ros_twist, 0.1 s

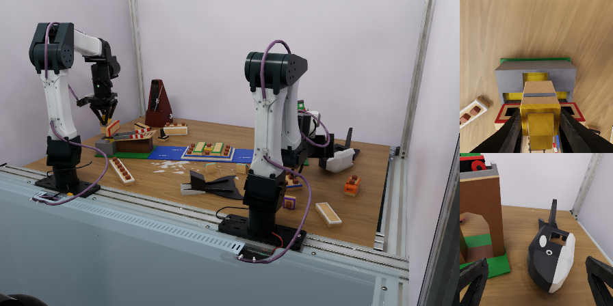R 369 -342 112, 98 -11 -16, -9 -99 14, 89. L 278 385 118, 1 2 -100, 95 32 1, 31. Camera -722 -550 503, 85 38 -37, 41 -91 0

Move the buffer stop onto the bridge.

right_twist: {linear: {x: 0.000, y: 0.000, z: 0.000}, angular: {x: 0.00, y: 0.00, z: 0.00}}
right_gripper: {position: 0.089}
left_twist: {linear: {x: 0.005, y: 0.002, z: 0.002}, angular: {x: 0.00, y: 0.00, z: 0.00}}
left_gripper: {position: 0.018}
